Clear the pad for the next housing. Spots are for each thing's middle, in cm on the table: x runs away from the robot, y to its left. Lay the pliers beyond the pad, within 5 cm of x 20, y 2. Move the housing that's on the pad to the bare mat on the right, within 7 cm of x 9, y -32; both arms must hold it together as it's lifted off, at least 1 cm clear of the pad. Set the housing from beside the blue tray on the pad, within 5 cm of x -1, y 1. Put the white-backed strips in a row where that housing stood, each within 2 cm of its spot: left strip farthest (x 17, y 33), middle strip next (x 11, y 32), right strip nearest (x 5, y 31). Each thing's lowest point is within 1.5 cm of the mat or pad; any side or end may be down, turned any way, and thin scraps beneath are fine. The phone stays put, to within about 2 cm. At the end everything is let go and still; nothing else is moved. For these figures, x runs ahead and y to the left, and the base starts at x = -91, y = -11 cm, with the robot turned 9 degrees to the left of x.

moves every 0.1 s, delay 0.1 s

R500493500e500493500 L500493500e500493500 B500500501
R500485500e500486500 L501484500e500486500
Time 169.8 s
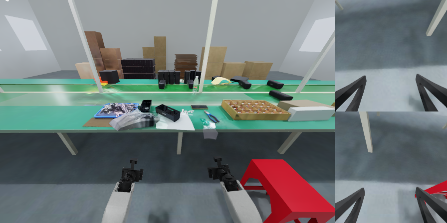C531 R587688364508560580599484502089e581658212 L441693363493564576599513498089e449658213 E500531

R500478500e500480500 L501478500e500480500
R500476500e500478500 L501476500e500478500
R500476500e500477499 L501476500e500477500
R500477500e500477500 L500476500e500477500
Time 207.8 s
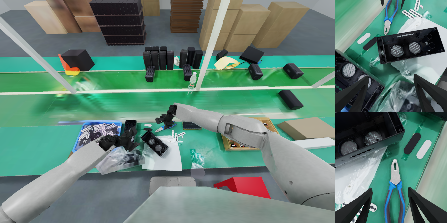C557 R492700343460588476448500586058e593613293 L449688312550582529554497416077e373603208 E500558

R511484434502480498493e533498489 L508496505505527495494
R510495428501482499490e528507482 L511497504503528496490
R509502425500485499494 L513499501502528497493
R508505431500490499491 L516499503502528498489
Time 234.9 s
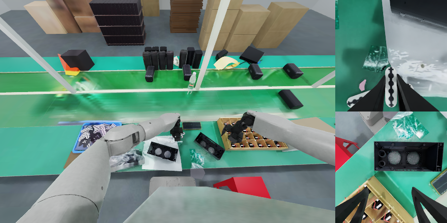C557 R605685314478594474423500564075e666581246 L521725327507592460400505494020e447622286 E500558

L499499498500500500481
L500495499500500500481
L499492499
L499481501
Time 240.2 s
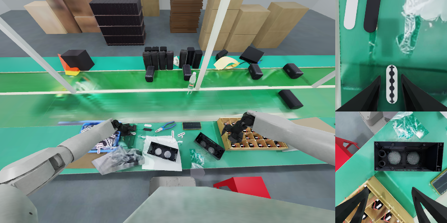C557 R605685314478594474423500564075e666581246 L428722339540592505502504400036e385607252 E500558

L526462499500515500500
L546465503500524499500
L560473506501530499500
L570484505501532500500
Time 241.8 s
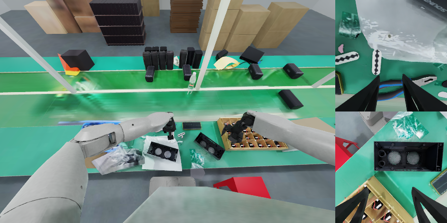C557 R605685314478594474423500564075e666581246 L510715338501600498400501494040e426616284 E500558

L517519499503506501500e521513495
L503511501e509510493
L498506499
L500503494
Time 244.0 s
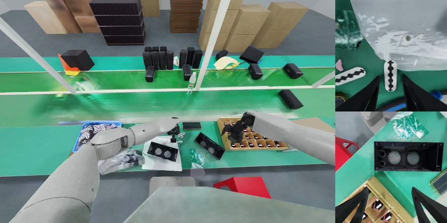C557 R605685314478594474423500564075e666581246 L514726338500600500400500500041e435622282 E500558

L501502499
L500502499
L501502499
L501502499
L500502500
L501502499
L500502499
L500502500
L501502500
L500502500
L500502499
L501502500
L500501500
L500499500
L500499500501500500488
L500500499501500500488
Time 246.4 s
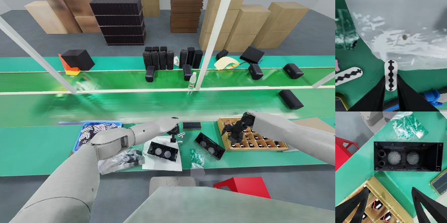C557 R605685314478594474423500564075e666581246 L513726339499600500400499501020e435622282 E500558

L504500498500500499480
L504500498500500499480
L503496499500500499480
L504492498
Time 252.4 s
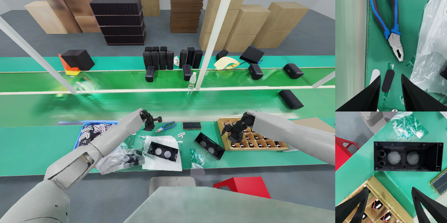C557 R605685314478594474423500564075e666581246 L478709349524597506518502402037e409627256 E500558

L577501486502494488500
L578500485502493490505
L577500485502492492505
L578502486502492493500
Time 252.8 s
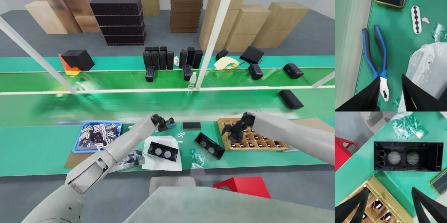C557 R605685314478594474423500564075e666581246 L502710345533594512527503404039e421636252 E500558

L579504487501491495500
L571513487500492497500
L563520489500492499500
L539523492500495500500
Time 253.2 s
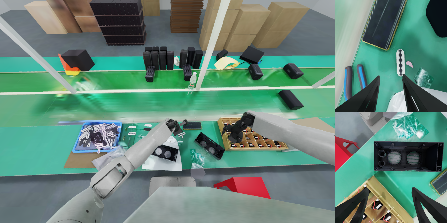C557 R605685314478594474423500564075e666581246 L529712342536591519539504408041e440644248 E500558

L522521493
L505511499
L497504503
L499498503
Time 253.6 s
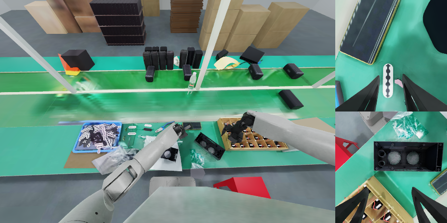C557 R605685314478594474423500564075e666581246 L536721338535592519542503409041e450646245 E500558

L501497503
L501497503
L500497503
L500498502
hold
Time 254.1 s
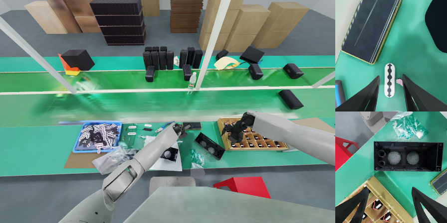C557 R605685314478594474423500564075e666581246 L536720339535592519542503409041e450646245 E500558

hold
hold
L500504499
L499509499
L500510498500499500500
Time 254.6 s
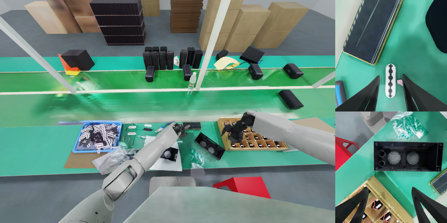C557 R605685314478594474423500564075e666581246 L536721340536591520541504409041e451646245 E500558

L500509497
L501506497
L502506495
L501505496
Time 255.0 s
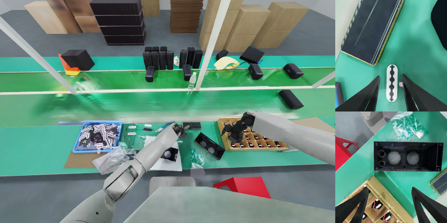C557 R605685314478594474423500564075e666581246 L536723340535591521542505409041e452647245 E500558

L501504497
L501503498e508501495
L501503498e508501495
L503504495
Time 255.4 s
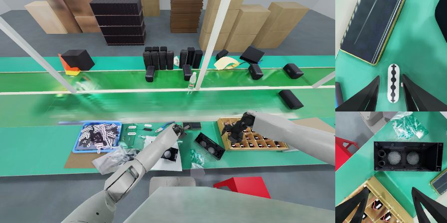C557 R605685314478594474423500564075e666581246 L535724341534591522542506410041e453647244 E500558

L504504494
L503504495
L502504497
L503504496
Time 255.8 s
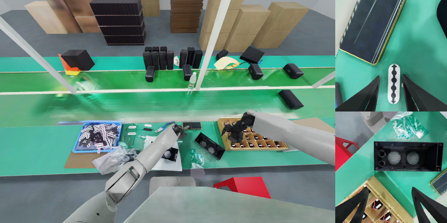C557 R605685314478594474423500564075e666581246 L535725341535591522543506410041e454647244 E500558

L503503496
L503503496
L503503496
L503503496
L503503496
L503503496
L503503496
L503503496
L502504496
L503503496
L503503496
L503503496
L502501496
L503499496
L503500496499499500488
L502501496499499500488
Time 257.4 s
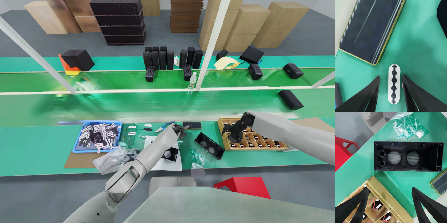C557 R605685314478594474423500564075e666581246 L535725341535591522543505410036e454647244 E500558

L503501495499500500487
L502501496499500500495
L501501497499500500492
L501501498499500500495
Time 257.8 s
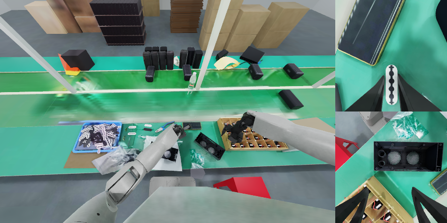C557 R605685314478594474423500564075e666581246 L536725340535591522543505410022e454647243 E500558

L501501498500500500493e506501495
L500501498500500500494e507501494
L502501496499500500489
L501500498499500500489
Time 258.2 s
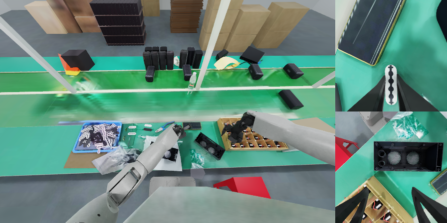C557 R605685314478594474423500564075e666581246 L536725340535591522544505410020e456648243 E500558

L500500498500501500481
L500498499500501500481
L500495499500500500481
L499491499
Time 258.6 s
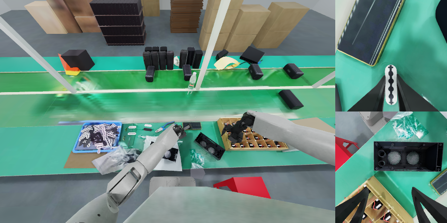C557 R605685314478594474423500564075e666581246 L536725340535591522543505410020e455648242 E500558

L499481500
L498471502
L497470506e496499497
L496475507e499500497
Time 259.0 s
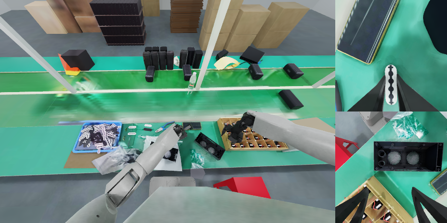C557 R605685314478594474423500564075e666581246 L537718338535592519542503409020e454648241 E500558

L496485507
L499493503
L499497502
L498496503
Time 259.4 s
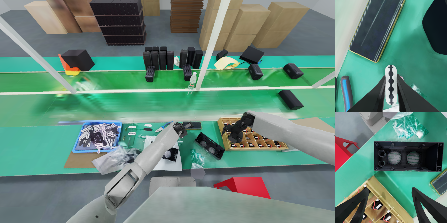C557 R605685314478594474423500564075e666581246 L536716339535592521543504410020e454648241 E500558

L498496503
L499496502
L499498501
L499498501
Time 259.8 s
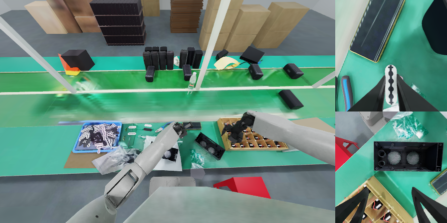C557 R605685314478594474423500564075e666581246 L536715339535591521543504410020e453648241 E500558

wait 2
L495492500500501499490
L491485499500502498490
L472482498502505495490
L453484497504508493490
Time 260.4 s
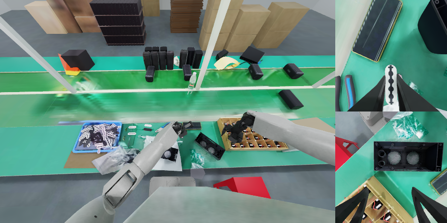C557 R605685314478594474423500564075e666581246 L535709339540590520540503408020e447647239 E500558

L432492494503509494490
L423498492502510495490
L423501490501510497490
L422501489501510499490
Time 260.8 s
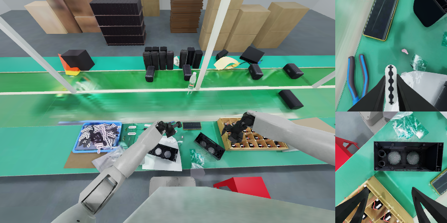C557 R605685314478594474423500564075e666581246 L510707336550585517527503404020e427643235 E500558

L423500490501509501490
L423500491500509503490
L425501491499508505490
L428500492499507506490
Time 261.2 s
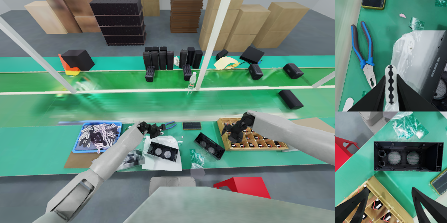C557 R605685314478594474423500564075e666581246 L482707332550586510515504401020e408635231 E500558

L427500492500505506490
L427500491500505506490
L429502489499505505490
L431504490499504505490
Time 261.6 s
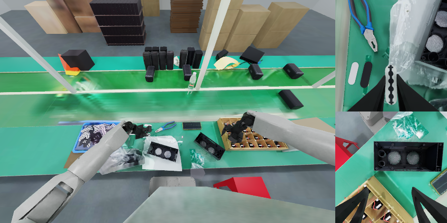C557 R605685314478594474423500564075e666581246 L456706329545589507506505400020e394625228 E500558

L435509492500502504490
L439513492499502504490
L450522492499501503490
L458527495
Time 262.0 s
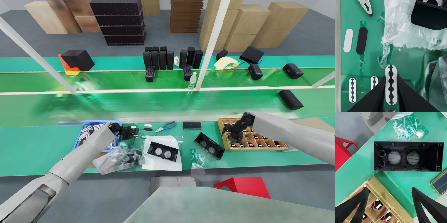C557 R605685314478594474423500564075e666581246 L435710327541591505503505400020e387620226 E500558

L477529496
L490529496
L502520499
L506511502
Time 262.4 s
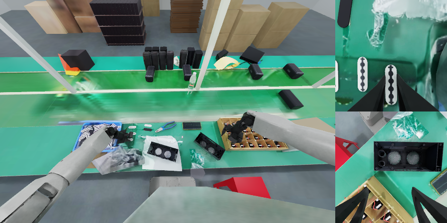C557 R605685314478594474423500564075e666581246 L425722324540592504504503400020e388620227 E500558

L503503505501501500518
L500500505501501500518
L499499503501500500517
hold
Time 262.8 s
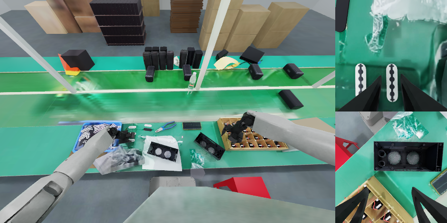C557 R605685314478594474423500564075e666581246 L427724325540591505502504400036e390622227 E500558

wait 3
L500492499
L500485498
L497469498
L495457500
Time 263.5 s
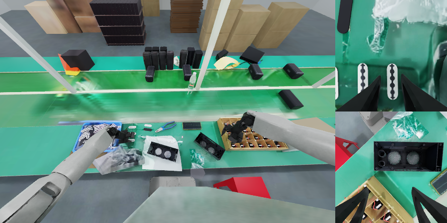C557 R605685314478594474423500564075e666581246 L427719325541591505503504400036e387619226 E500558

L486445505500500501508
L479441508499501502508
L467446515498501503519
L459453522498501504515
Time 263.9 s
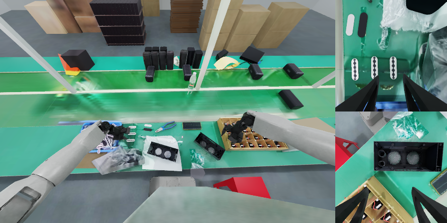C557 R605685314478594474423500564075e666581246 L421699326539592502501502400049e380611226 E500558

L456467527499500504521
L456479526499500504514
L466490519499500503514
L477495513499500502507
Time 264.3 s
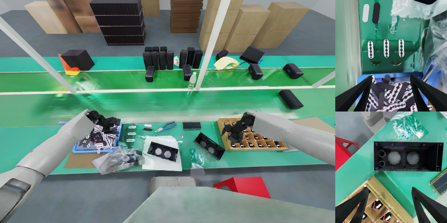C557 R605685314478594474423500564075e666581246 L406689335535593501501501400070e377606231 E500558

L490498507
L499500502
L503500500
hold
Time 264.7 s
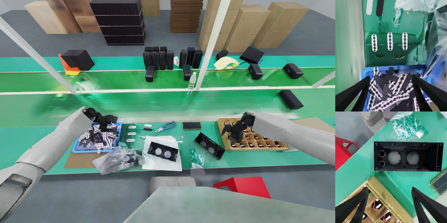C557 R605685314478594474423500564075e666581246 L402689338534594501501500400075e377606234 E500558

hold
hold
hold
hold
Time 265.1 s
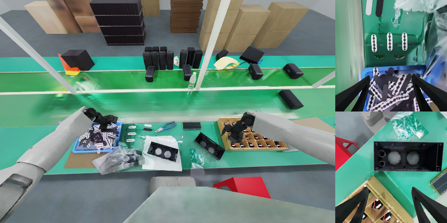C557 R605685314478594474423500564075e666581246 L402689338534594500501500400075e377606234 E500558

hold
hold
hold
hold
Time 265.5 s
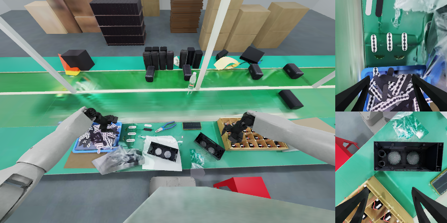C557 R605685314478594474423500564075e666581246 L403689338534594500501500400075e377606234 E500558

hold
hold
hold
hold
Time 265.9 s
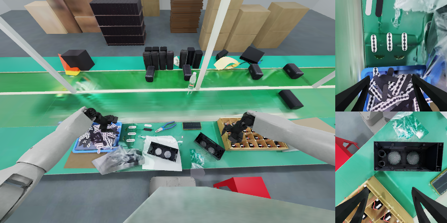C557 R605685314478594474423500564075e666581246 L403689338534594500501500400075e377606234 E500558

done
